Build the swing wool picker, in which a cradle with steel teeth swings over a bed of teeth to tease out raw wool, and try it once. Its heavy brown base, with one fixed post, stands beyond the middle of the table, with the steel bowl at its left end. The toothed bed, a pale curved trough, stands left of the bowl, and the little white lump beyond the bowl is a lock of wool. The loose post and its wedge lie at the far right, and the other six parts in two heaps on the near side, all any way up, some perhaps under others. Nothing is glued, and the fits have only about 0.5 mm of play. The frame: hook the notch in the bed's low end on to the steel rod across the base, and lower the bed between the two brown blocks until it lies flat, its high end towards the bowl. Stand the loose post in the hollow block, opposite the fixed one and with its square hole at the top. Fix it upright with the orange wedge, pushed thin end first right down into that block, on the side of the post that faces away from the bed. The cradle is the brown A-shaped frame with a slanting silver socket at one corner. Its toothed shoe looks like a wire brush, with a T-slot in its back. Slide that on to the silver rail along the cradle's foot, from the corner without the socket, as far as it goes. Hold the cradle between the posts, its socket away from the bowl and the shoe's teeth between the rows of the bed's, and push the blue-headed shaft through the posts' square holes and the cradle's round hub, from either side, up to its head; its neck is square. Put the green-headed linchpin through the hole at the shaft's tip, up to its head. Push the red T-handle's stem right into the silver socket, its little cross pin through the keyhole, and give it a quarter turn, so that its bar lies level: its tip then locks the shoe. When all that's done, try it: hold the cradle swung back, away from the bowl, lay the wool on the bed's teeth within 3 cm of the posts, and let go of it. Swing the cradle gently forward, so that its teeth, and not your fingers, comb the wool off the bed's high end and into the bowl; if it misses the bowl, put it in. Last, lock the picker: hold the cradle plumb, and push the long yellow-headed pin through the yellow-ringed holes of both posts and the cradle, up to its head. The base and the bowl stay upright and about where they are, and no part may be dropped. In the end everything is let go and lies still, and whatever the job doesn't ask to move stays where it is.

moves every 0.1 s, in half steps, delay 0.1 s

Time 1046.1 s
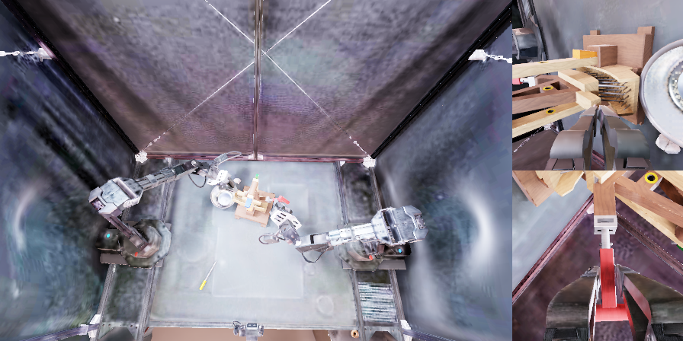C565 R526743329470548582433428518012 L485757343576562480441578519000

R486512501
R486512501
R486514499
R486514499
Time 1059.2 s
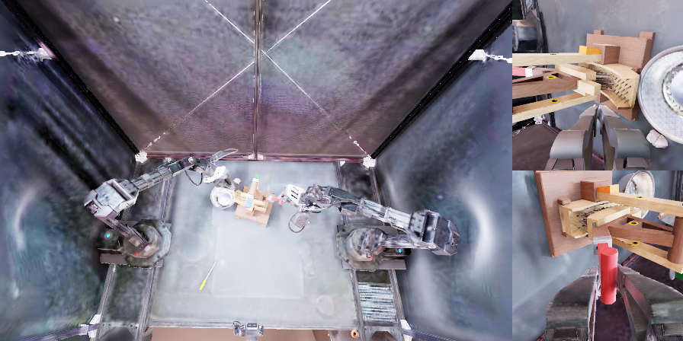C565 R529734329446583514420444523013 L482751346571567482432573502000

R498458498490496456490 L496480534483474521500
R498458498490496456490 L496486534483474521500
R494458498488498457490 L496496534481474523540
R494458498490498458490 L496508534481472523540
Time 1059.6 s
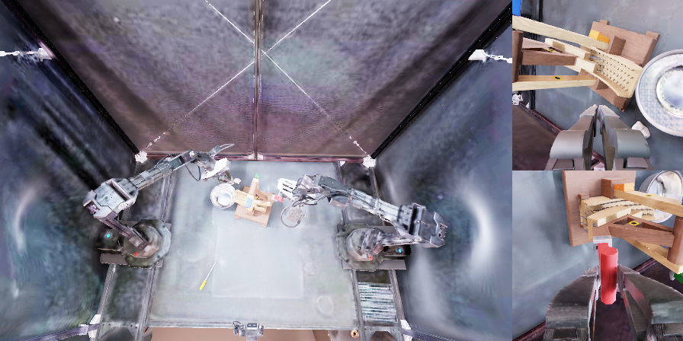C565 R529728329466594508410465526013 L481749350566574485425564484009

R494466498492498466490 L494518534479472525539
R496476498495498474490 L494522536479472525519
R498486496497498484490 L496526534479472525506
R500492498500498492490 L494528536479472523500
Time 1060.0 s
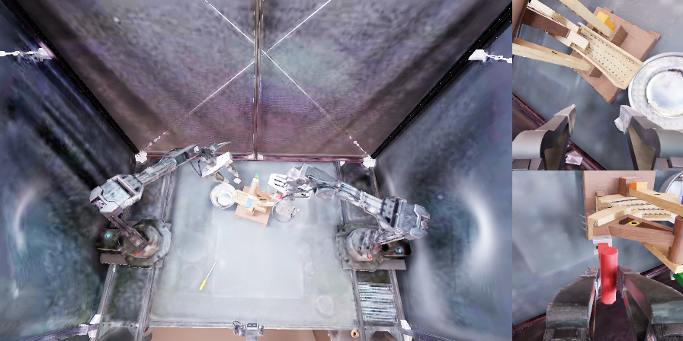C565 R528723329481598504406481527013 L481752356557581485421549462048

R500496498 L494532536481472523500
L492536538479472525500
R500498496 L492542538479472525500
R500498496 L492548536479472525500
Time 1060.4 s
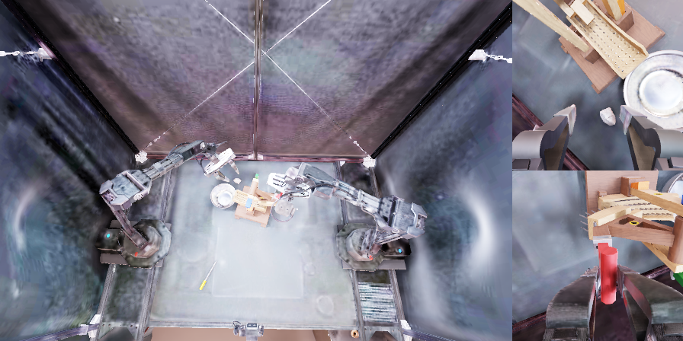C565 R528723329482598504406482527013 L480758361548586483424531443048

L492554536479470523500
L492556534481472523500
L493540526487480517500
L493534520489486513500
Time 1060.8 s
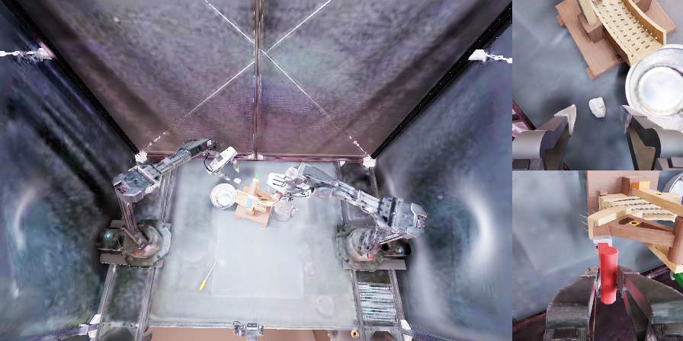C565 R528723329483598504405482527013 L480766366540590480431514429048

L493532518491486511500
L493530518493486510500
L493526516492488508500
L495522514494492508500
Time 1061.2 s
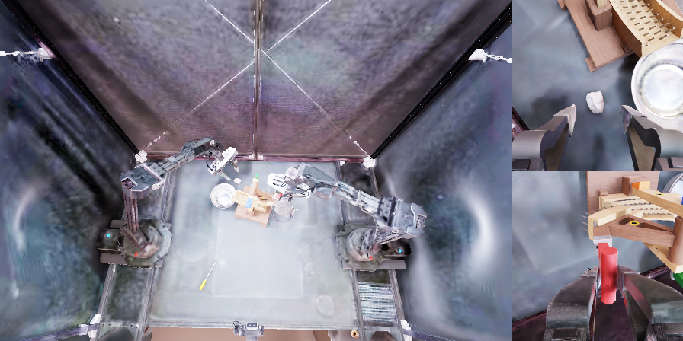C565 R528723329483598504405482527013 L480771368536590478435507424048

L495516510496494506500
L495514510496494506500
L495514510496492504500
L493516510496492506500
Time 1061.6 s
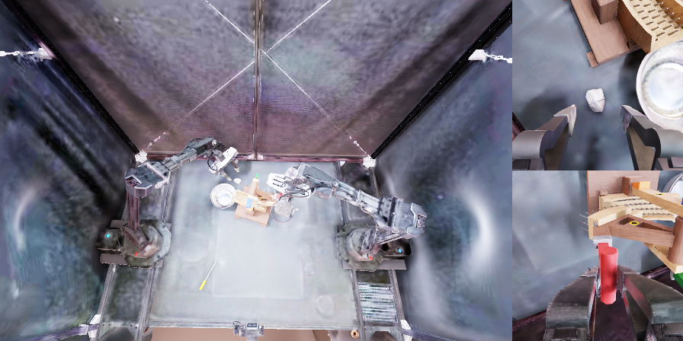C565 R528723329483598505405482527013 L480774368534591476437503422048

L493514512496492504500
L495508510498494504500
L494504508
L494500506
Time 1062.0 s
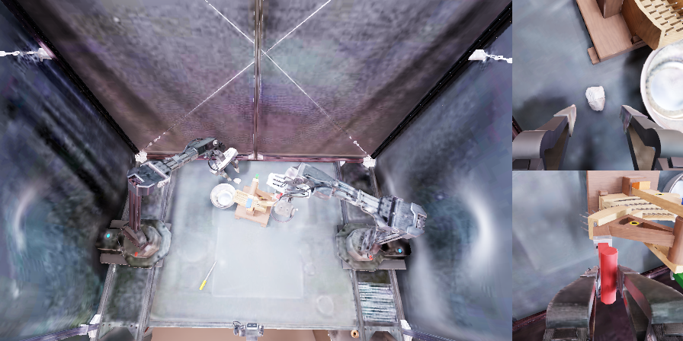C565 R528723329483598505405482527013 L479776369533591476439501421048

L496500506
L494500504
L494498504
L496500502
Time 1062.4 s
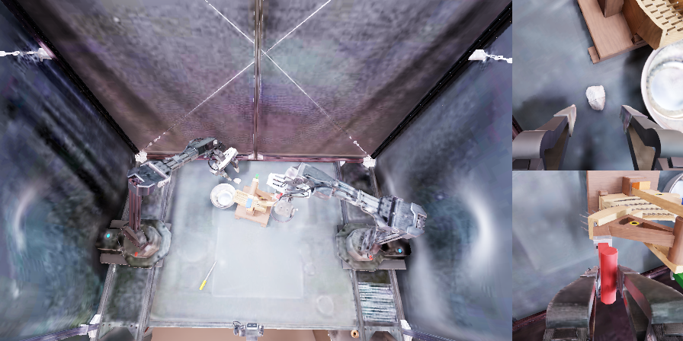C565 R528723329483598505405482527013 L479776369533591476440501420048

L496498502
L498500502
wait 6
L510510493502502498500
L519522487
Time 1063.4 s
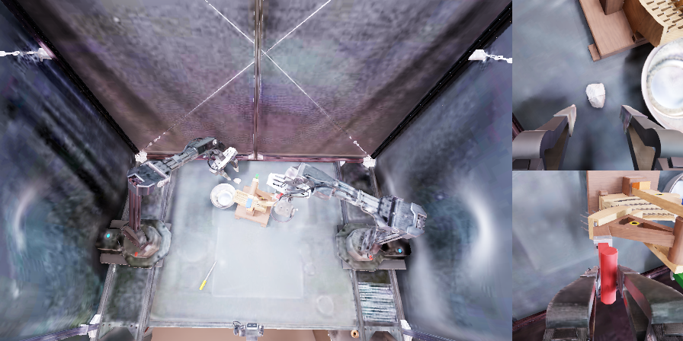C565 R528723329483598504405482527013 L479776370533591476440501420048

L515522485
L515528479
L517532473
L513530477
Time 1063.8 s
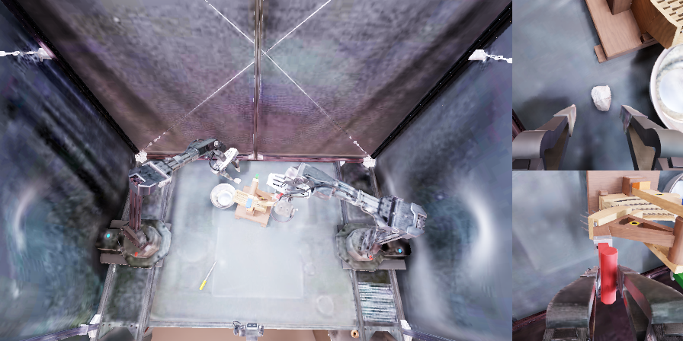C565 R528723329483598504405482527013 L481779370534591478441503419048

L511528477
L509528480
L509526480
L507522480
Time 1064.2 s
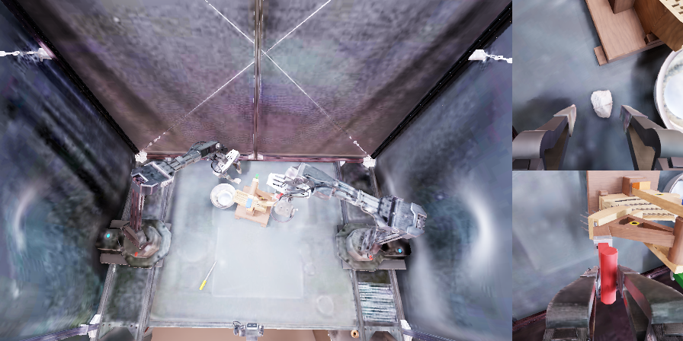C565 R528723329483598504405482527013 L482782370534591478441503419048

L507522480
L509524480
L507524480
L505520480
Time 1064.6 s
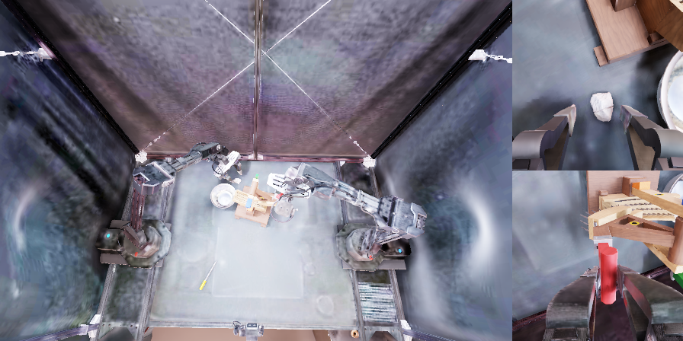C565 R528723329483598504405482527013 L483784369534591478441503419048

L505516480
L503510484
L503510484
L503510484
L503510484
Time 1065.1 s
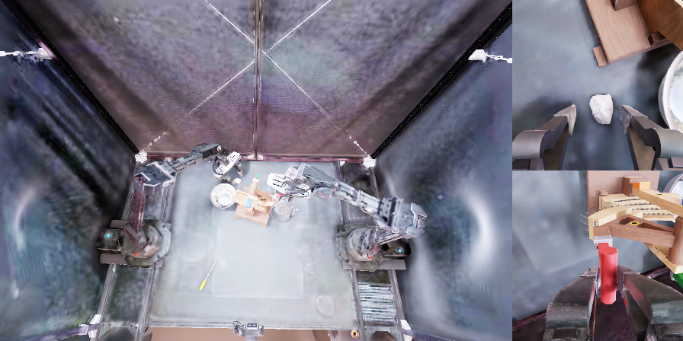C565 R528723329483598504405482527013 L483785368534591478441502419048

L503508486
L501504490
L500504496
L498502498
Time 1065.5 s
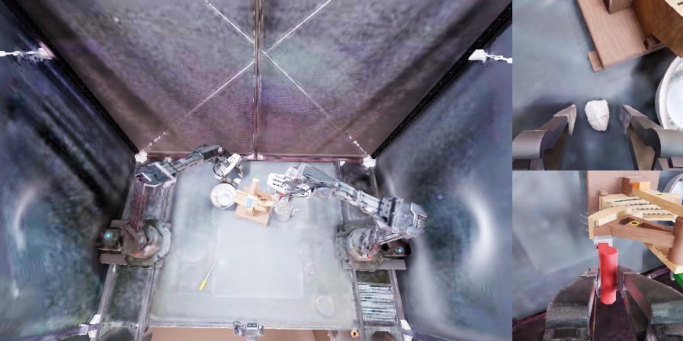C565 R528723329483598504405482527013 L484785367533591477440502420048

hold
hold
hold
L500500500500500500463
L500500500500500500463
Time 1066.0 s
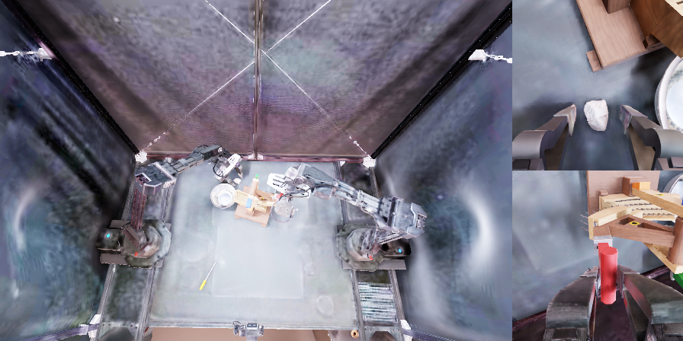C565 R528723329483598504405482527013 L484786367533591477440502420035

L500498502500500500476
L500498500500500500485
L500500500500500500485
L500500500500500500485
L502476500
L500452498
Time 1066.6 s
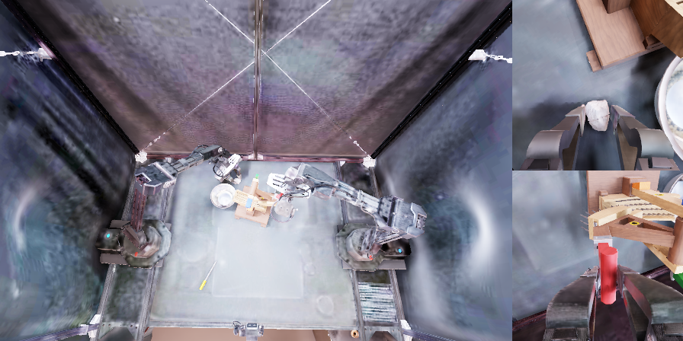C565 R528723329483598504405482527013 L483786366533591476439501421026

L506412496500498498490
L512374497504496494490
L516356491504492492490
L517354483504492492490
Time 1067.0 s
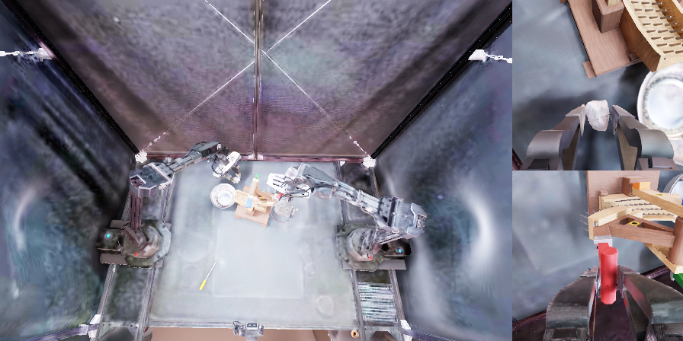C565 R528723329483598504405482527013 L484772364533591474442498419026

L519356475502490492490
L520354469503488490490
L524366459501482488490
L525378447501478486490
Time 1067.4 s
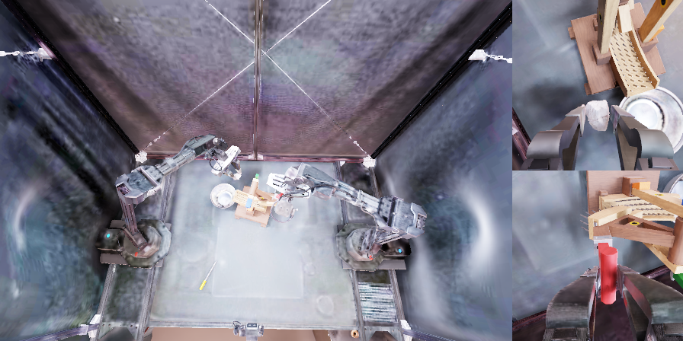C565 R528723329483598504405482527013 L486750358538589476449499414026

L530420432497474484490
L530458424495472484490
L521482449497480488490
L516514461497486490490
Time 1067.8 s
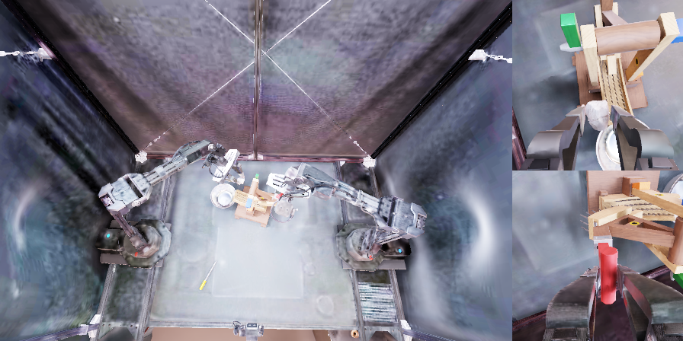C565 R528723329483598504405482527013 L492742346548585480462501408026

L512542467498486492490
L512550469498484492490
L513556471500488494490
L511560477500490494490
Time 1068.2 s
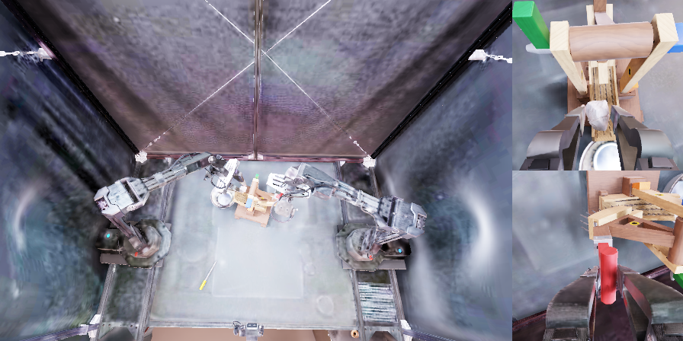C565 R528723329483598504405482527013 L493751341552584483468500405026

L507550486500492496490
L510546491500494498490
L514546491
L514542493
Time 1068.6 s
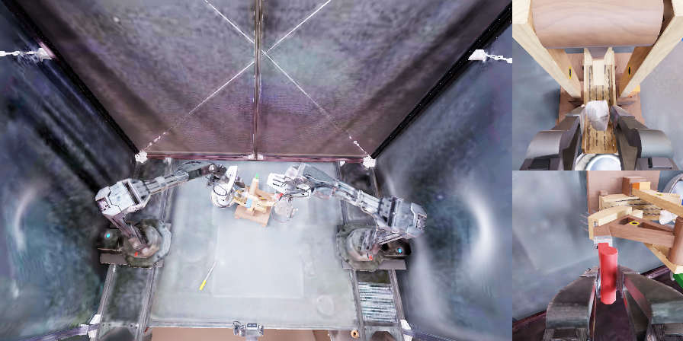C565 R528723329483598504405482527013 L495759339554583485471501404026

L516536493
L516528495
L514524497
L514522499
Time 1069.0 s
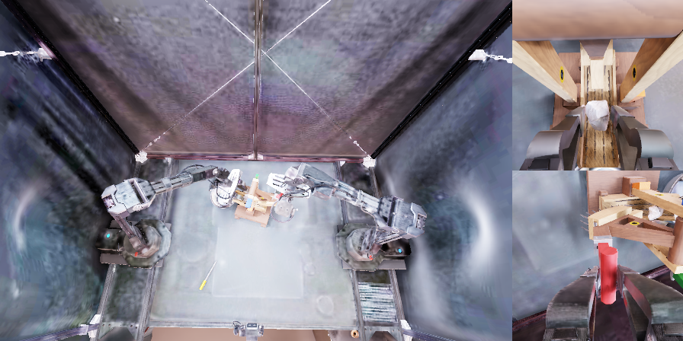C565 R528723329483598504405482527013 L497763338554583485471501404026

L510514499
L512512499
L512514499
L512514501
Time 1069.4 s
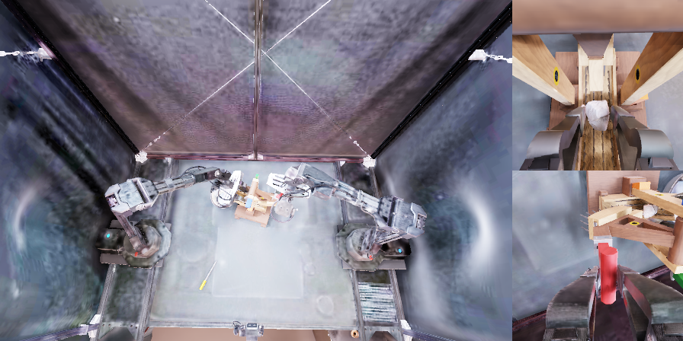C565 R528723329483598504405482527013 L498766337554583484471500404026

L512510499
L510504499
L508502502
L506500504
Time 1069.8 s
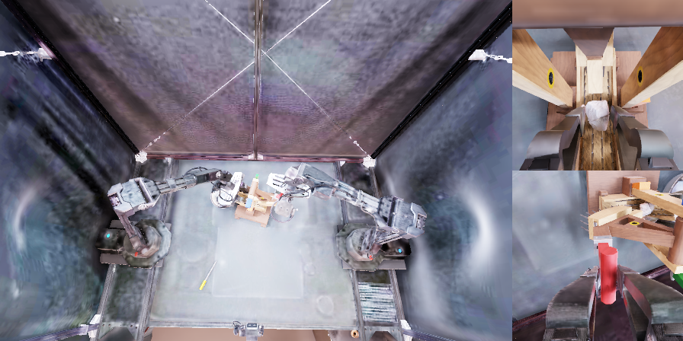C565 R528723329483598504405482527013 L499767337554583484471500404026

L506500504
L506498504
L506498504
L504500504
L504498504
L504498502
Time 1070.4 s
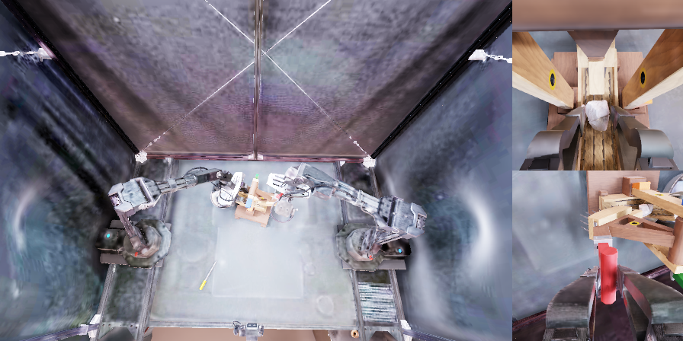C565 R528723329483598504405482527013 L500767337554583484472501404026

hold
hold
hold
L498500500500500500514
L498500500500500500508
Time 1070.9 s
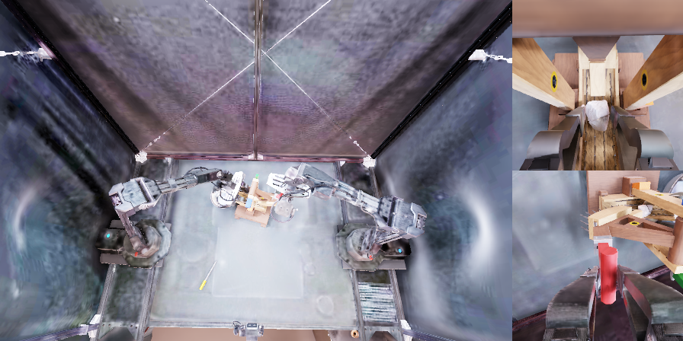C565 R528723329483598504405482527013 L500767337554583485472501404031

L500500500500500500505
hold
hold
hold
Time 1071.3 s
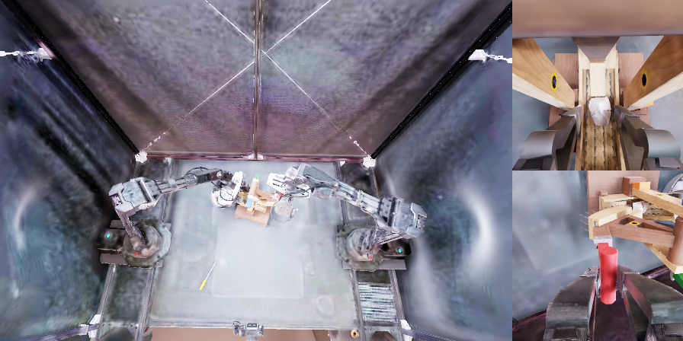C565 R528723329483598504405482527013 L500767337554583485472501404034

L488486503
L476472505
L462450508
L451438513
L452450497504506502500
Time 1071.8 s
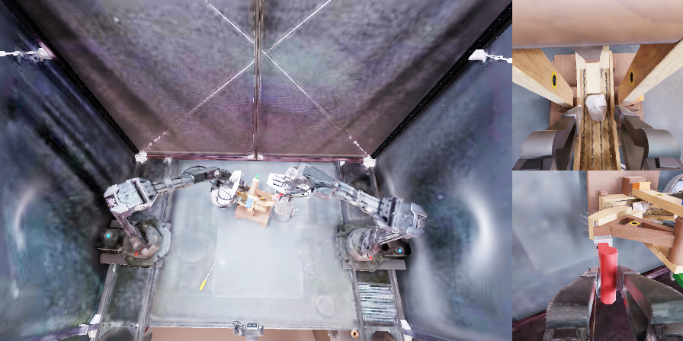C565 R528723329483598504405482527013 L496761337554582484470501405034

L455472478508514504500
L456494454514526507500
L457504436516534507500
L458510426519538509500
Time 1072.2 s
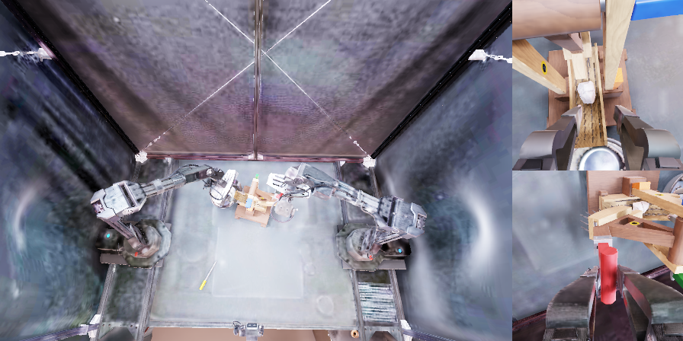C565 R528723329483598504405482527013 L489758332550585483458507410034

L456514422519540509500
L454516422520540509500
L454514426520540509500
L454516428519538509500
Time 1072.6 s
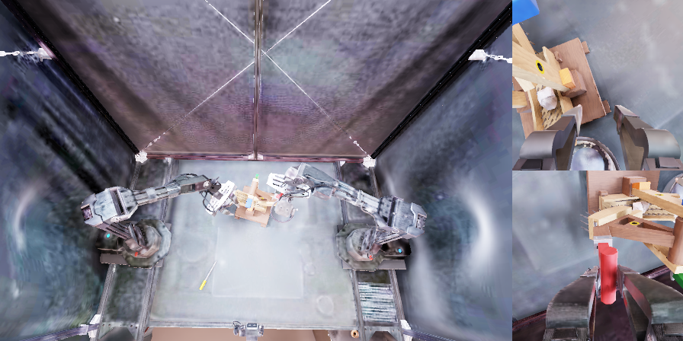C565 R528723329483598504405482527013 L482760319541589483437514424034

L454516426519538509500
L454518426520540509500
L452518426520540509500
L454520428520540509500
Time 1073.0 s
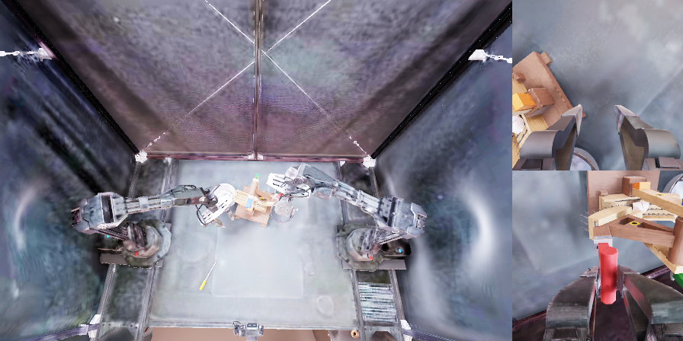C565 R528723329483598504405482527013 L476762305533593484420518442034

L454518430520538509500
L452520430519538511500
L450520429519538511500
L464516456513526509500
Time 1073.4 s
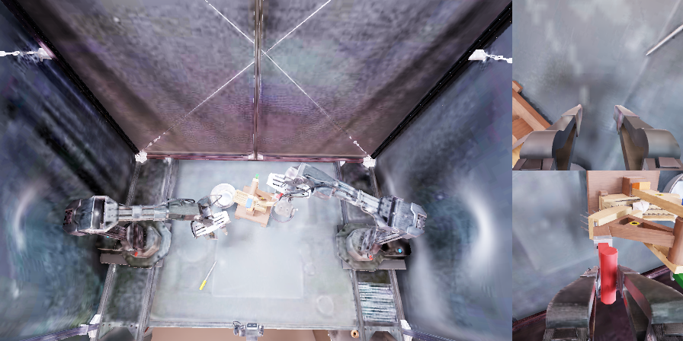C565 R528723329483598504405482527013 L469765293525596488408520465034

L464516456515526509500
L459520450517530509500
L452522432519538511500
L452520430521540511500
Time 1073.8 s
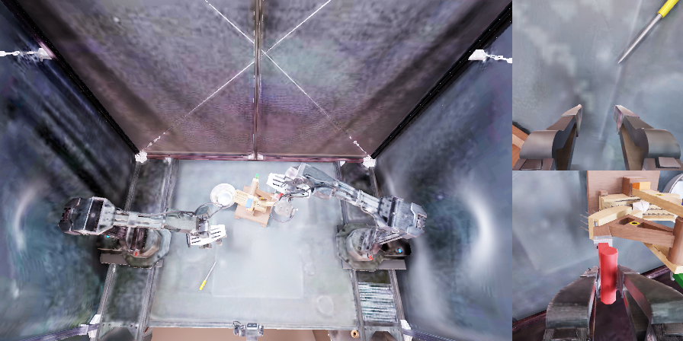C565 R528723329483598504405482527013 L463767281519598493402518488034

L450522435521540511500
L450522435521540511500
L453522436521540511500
L453524436523540511500
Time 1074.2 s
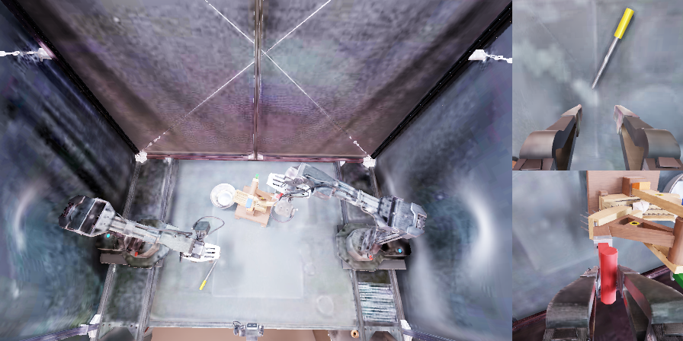C565 R528723329483598504405482527013 L457768270515599499402515510034

L453524440523538511500
L461522448521532511500
L472516461516524507500
L478514469514520505500
